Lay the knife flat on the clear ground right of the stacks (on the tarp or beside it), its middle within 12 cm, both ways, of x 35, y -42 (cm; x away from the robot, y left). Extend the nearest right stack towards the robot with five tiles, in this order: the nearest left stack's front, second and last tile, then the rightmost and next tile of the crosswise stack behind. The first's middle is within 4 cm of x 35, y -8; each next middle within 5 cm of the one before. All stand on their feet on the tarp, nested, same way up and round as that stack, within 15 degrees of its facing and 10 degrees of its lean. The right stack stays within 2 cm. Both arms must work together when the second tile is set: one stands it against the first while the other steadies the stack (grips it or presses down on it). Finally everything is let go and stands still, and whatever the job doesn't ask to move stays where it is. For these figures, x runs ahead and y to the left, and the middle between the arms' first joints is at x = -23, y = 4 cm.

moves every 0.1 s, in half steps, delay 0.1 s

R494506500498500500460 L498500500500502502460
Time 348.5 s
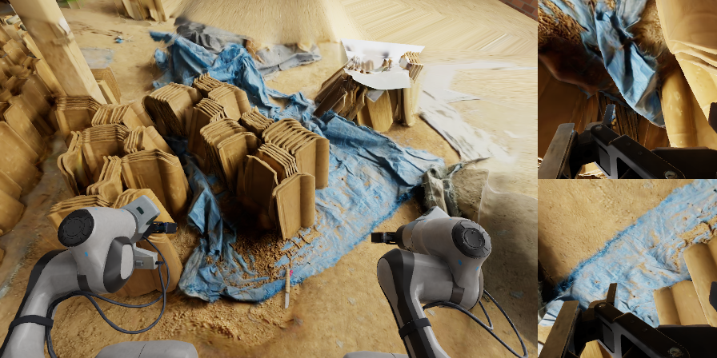C549 R591686344502589546400499506087e570643196 L410683354503587550400501504088e418644203

R488510499498500500460 L496500500500506502460
R470526498494500500460 L490502499500514506460
R454538498492502500471 L484504499501520510469
R428558498486502501487 L476504497501530516485
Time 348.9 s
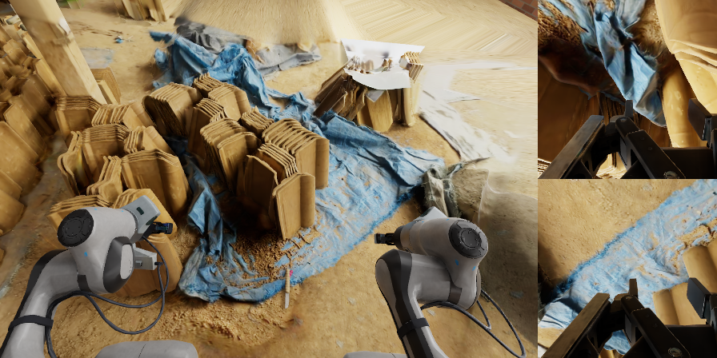C549 R590688344502589545400499505049e570643196 L410683354503587550400500506052e417644203

R410572499484502503494 L470506498501538520493
R392590498480502503500 L466508498501548524500
R382600498478504503500 L464508498501554526500
R374606500476504503500 L462506496501558528500
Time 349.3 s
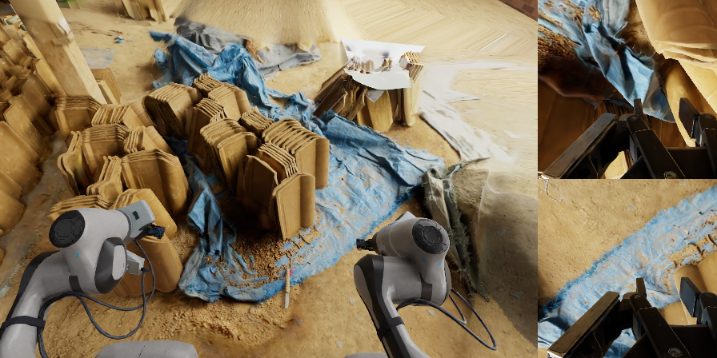C549 R575701342502593536400500506039e571640199 L404684354504587549405488528041e413644203

R372610503476504503500 L460504496501560528500
R372612503474504505500 L460502496501560528500
R370612503474504505500 L460498494502560530500
R370612505474504505500 L458496492502560530500
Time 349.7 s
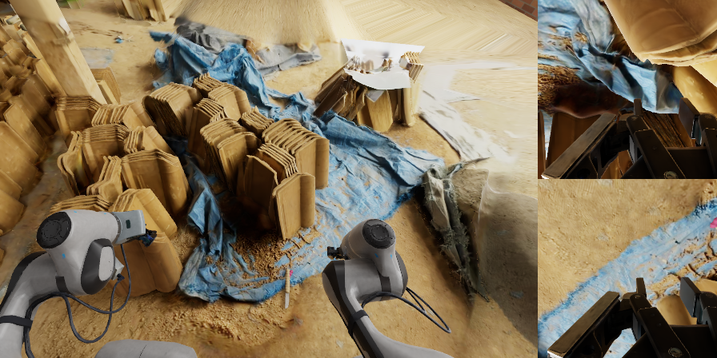C549 R558715341503597526400501508039e572633207 L399686354505587549417477551041e407645203

R368612505472504505500 L458494492502560530500
R366610505472504505500 L458496492502558530500
R362608509472504505500 L460496492501558528500
R366606511472504505500 L464498492501556528500
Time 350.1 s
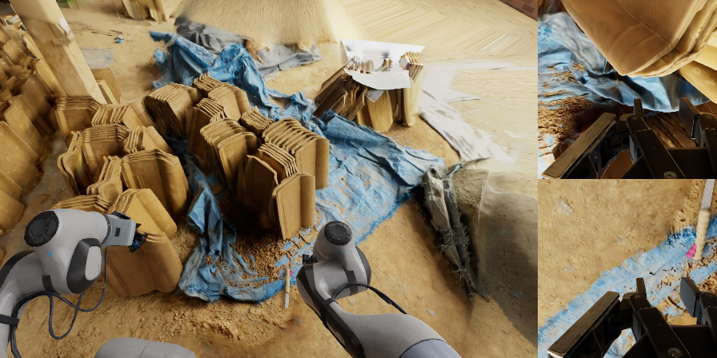C549 R540732339502599514400501509039e570623224 L392688353506588547440465572041e401646204

R372606511472504505500 L466498492501556526500
R390604512478504507500 L459504490503546520500
R406602511486504507500 L453510490503536516500
R428594510492504504500 L445520489503522510500
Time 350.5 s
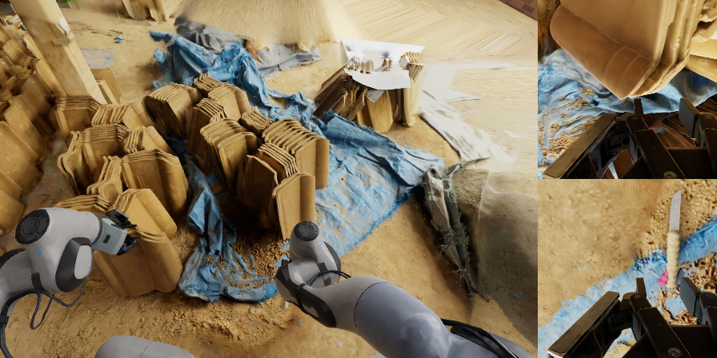C549 R522750339501600502400501510039e564617250 L385691353506589545467459585041e395647205

R446584509 L443530487502514506500
R465566512 L449528489504508502500
R473554515 L456526492504506502500
R483536517 L468516496506504502500
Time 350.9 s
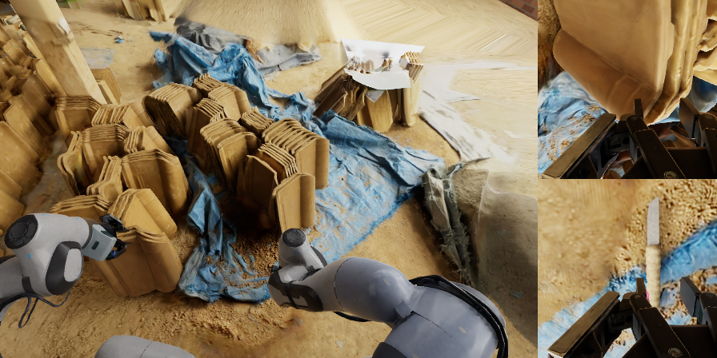C549 R515761338500600499401500510039e561617265 L377696352507590544471460587041e393648205

R487524517 L478510497506504504500
R491512514 L486504499504504504500
R495504514 L492500498504504504500
R497500512 L496500498504502504500
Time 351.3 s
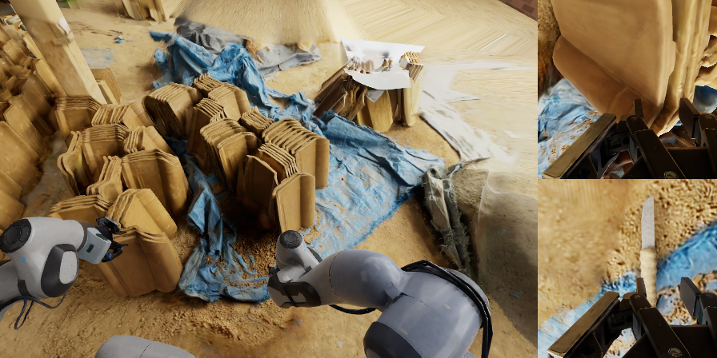C549 R513765338500600499401500511039e560618270 L375697351508589544471460587041e392649205

R499500512 L496498498504502504500
R499500512 L496498498504502504500
R499500512 L496498498504502504500
R499500510
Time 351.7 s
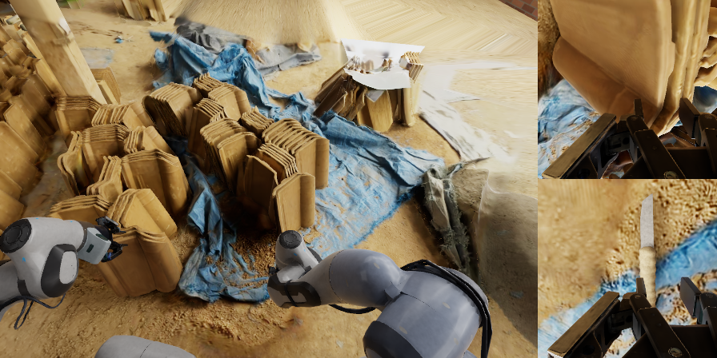C549 R513764339500600500401500511039e560618270 L375697352507589545472459587041e392649205

R498502508
R498502504
L502500496
L502498498
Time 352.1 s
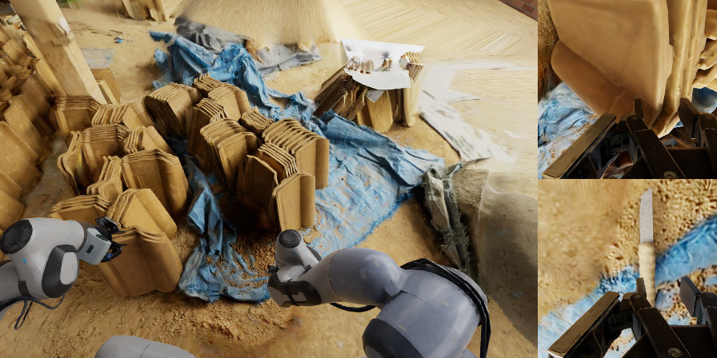C549 R513764340500600500401500511039e560618271 L374698352506589545472458587041e393649205

hold
hold
hold
hold
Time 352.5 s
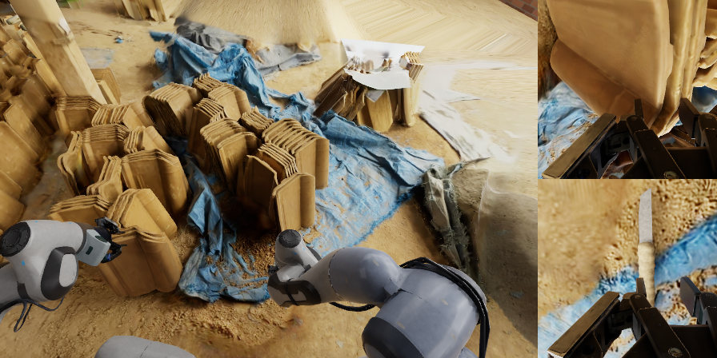C549 R513765340500600500401500511039e560618271 L375697351507588546472457586041e393650204

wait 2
R504504498 L500504500
R506510498 L500506502
R512528495 L500514502504498502500
R516544493500498500500 L500520504506496502500
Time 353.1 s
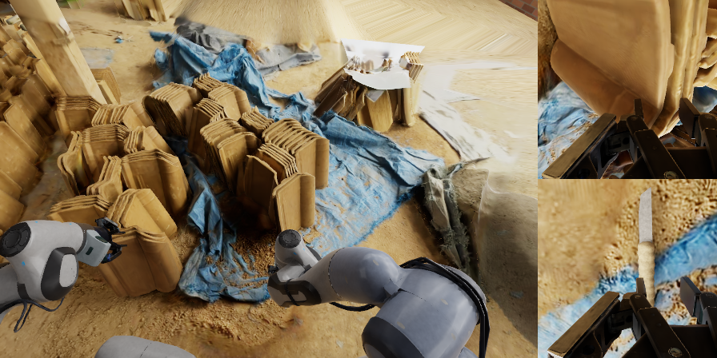C549 R513765340501600500401500511039e560619273 L374698351507588546473457586041e393650204

R520552491 L502526504508492502500
R519554489 L502530502508490502500
R518548491 L502528500508490502500
R514540493 L502526500508488502500
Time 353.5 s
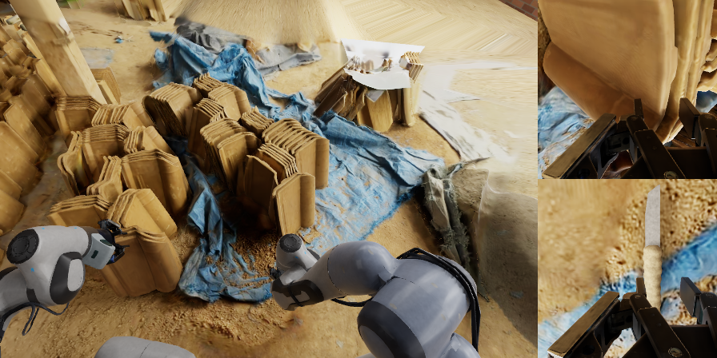C549 R514771340501600501400501510039e560620278 L375701353504587550473453584041e394650203

R512536493 L500520498508490500500
R510532493 L500516498506490500500
R508528496 L500512498504492498500
R506522496 L500510498502492498500e496512492
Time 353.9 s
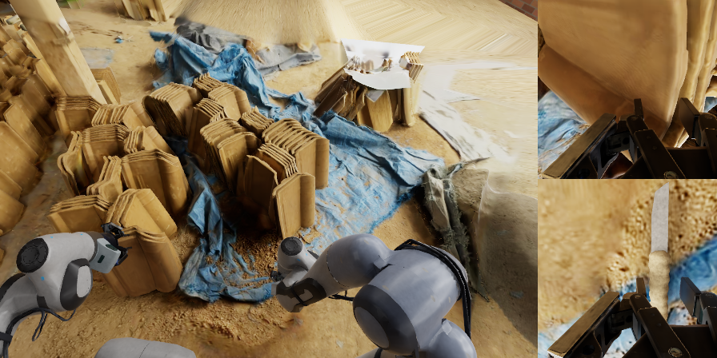C549 R515776340500600500400500510039e560622284 L375705353502585553472450582041e396651202

R506516496 L498510498502494498500e492512494
R504508496 L500508498500494496500
R502504496 L502508498502494496500
L504510498500494496500
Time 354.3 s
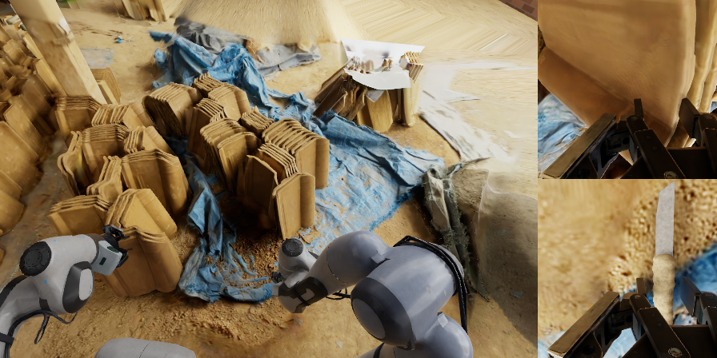C549 R516778339500600500400500510039e560623286 L374707352501585553471450581041e396652201

L504508494500494496500
L505508488500496496500
L510506465500496496500
L515502445500496496500
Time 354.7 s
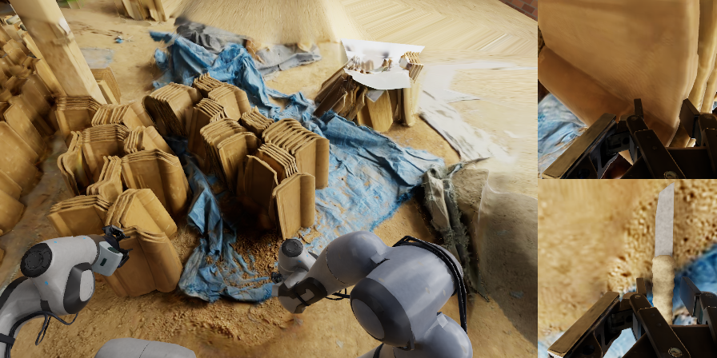C549 R516778339500600500400500510039e560623286 L375707352501584554471449581041e397653200

L520498417498496496500e548606425
L523496397e568632416
L517500411
L517500407
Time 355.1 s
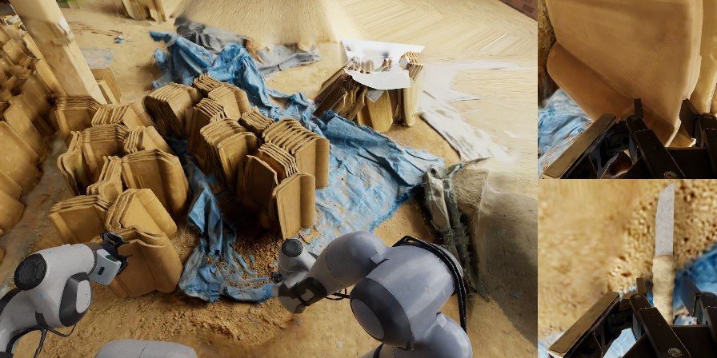C549 R516778339500600500400500510039e560623286 L377705343502584554470449580041e401665192

L519500403
L516504423
L518506423496498496500e597572471
L520508425e609566478
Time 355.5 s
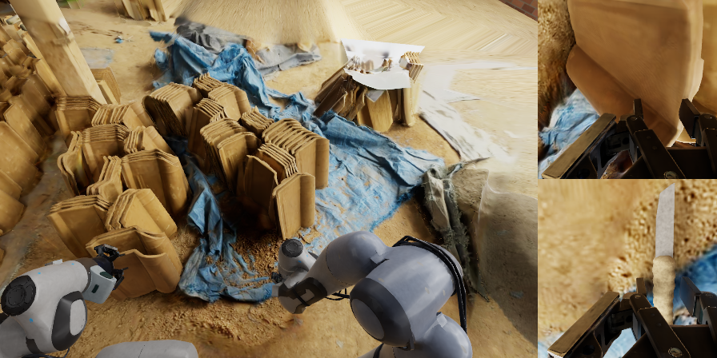C549 R516778339500600500400500510040e560623286 L378705332501584554470448580041e411679186

L519498439
L516488451
L515478473e556502501
L515472489e534476504
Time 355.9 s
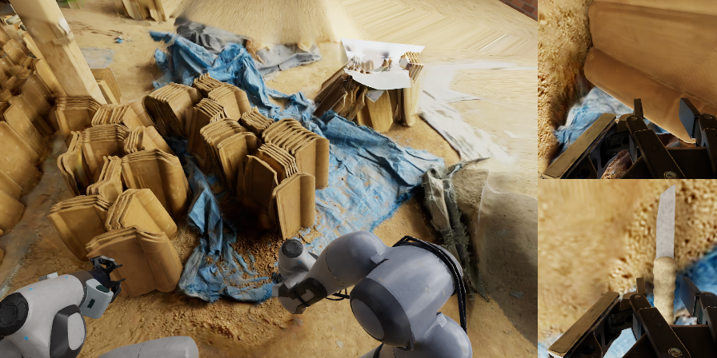C549 R516779339500600500400500510040e560623286 L379705326500584554469448580041e420685184

L510478505494500494500
L501484518488500493500
L495498524477498487500
L494504530469498484500e444334549
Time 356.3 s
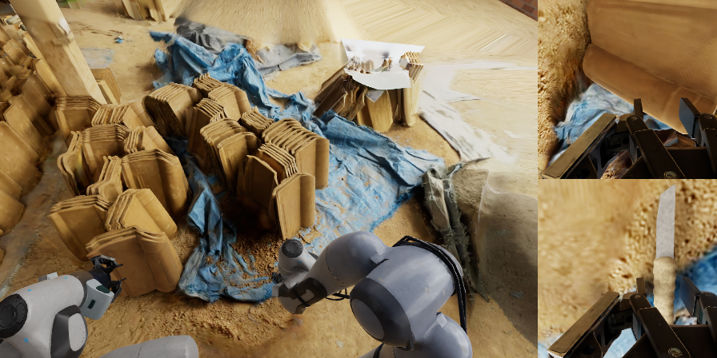C549 R516779339500600500400500510040e560623286 L380702326500584554470448580041e422684184

L491506528467498484500e443338553
L491508526463498484493
L491508520461496484493
L493504516465494484493
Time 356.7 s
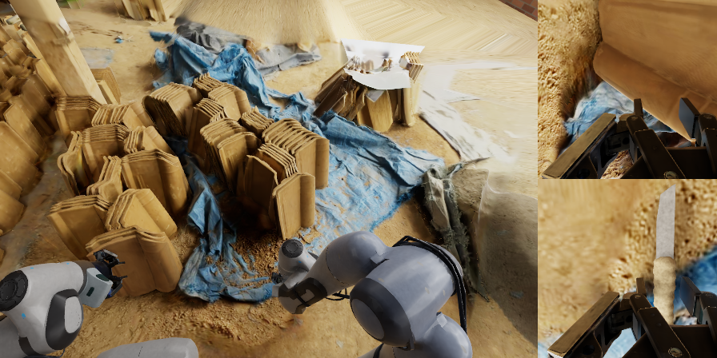C549 R516779339500600500400500510040e560623286 L380705328505590544469459586037e416670188

L494506508463494482494
L498506504459494482494
L498504504459494482488
L498500508461496482493
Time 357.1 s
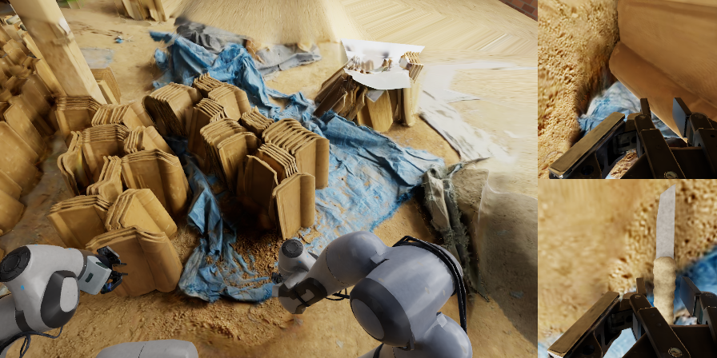C549 R516779339500600500400500510040e560623286 L379707329510595531467474591028e410657195

L499496512469496486491
L499494512479496489500
L501492510486494491500
L504490506490494491500
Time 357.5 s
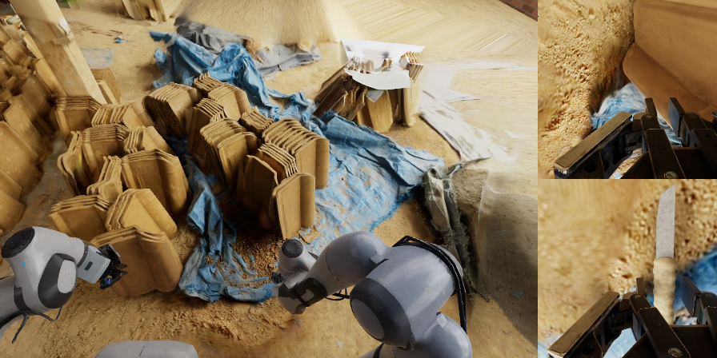C549 R516779339500600500400500510040e560623286 L378708329512597520467485593019e406648201

L506490504492494490500
L506488504492494490500
L502492506494496494500
L500496506494498496500
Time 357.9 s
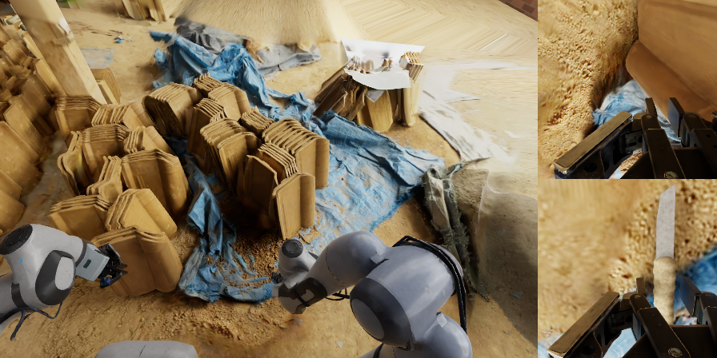C549 R516779339500600500400500510040e560623286 L379707329515597518465488593019e406646203

L500498506
hold
L500500500500500500482
L502500498502500502482
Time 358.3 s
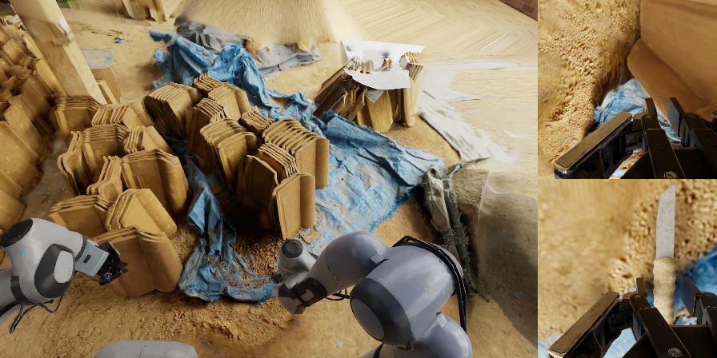C549 R516779339500600500400500510040e560623286 L379707330516597515464491593019e405643206

L502500496502500500482
L502500496
L502500496
L502500496
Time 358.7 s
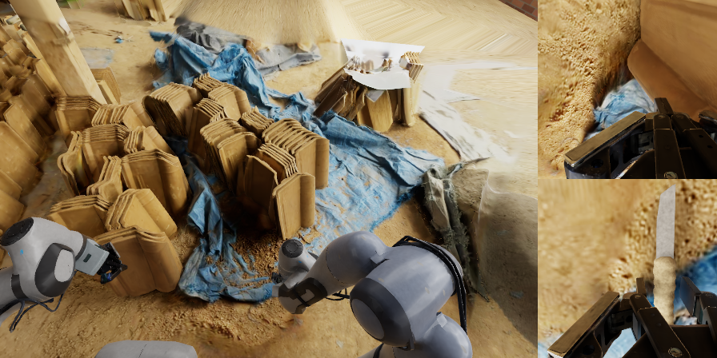C549 R516778339500600500401500510040e560623286 L379707330516597516464491593001e405643206

L502500496
L502500496
L502500496
L502500496
L504500498
L504500498
L504502498
L504504500
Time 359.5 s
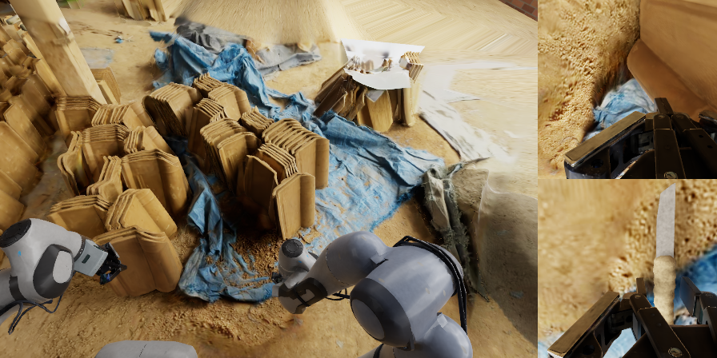C549 R516778339500600500401500510040e560622286 L379707330516597516464491593001e405643205

hold
hold
hold
hold
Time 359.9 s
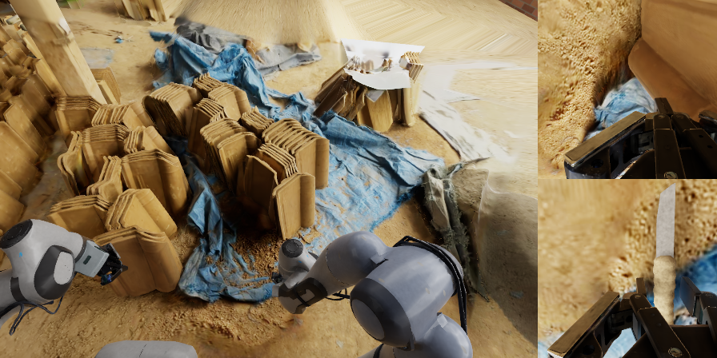C549 R516778339500600500400500510040e560622286 L379707330517597516464491593001e405644205

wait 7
L498496502502500504540
L498492500506500504540
L498480500512500507539
L500470498520500509526
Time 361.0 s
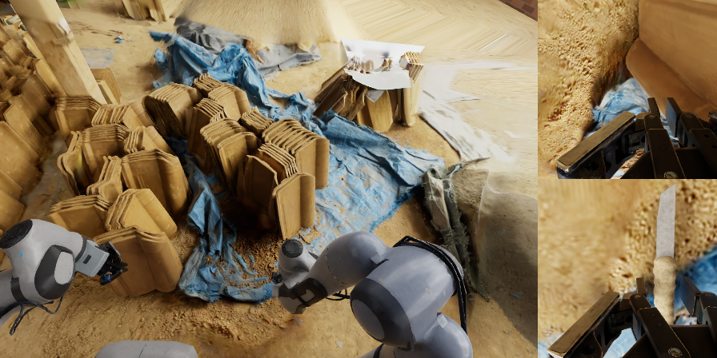C549 R516778339500600500400500510040e560622286 L379706330516597518464489593021e406645204

L502456498531500512513
L502446496541500516500
L500444508545502518500
L497448520545502520500
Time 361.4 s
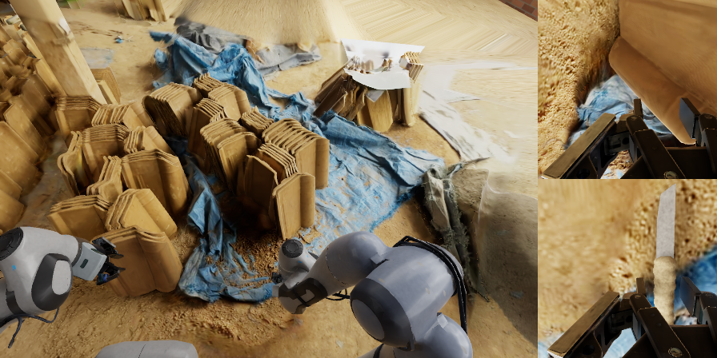C549 R516778339500600500400500510040e560622286 L379698332509594534463472589041e410651198

L491476553531504514500
L486502581516504509500
L481520595504504506500
L477530601496504504500
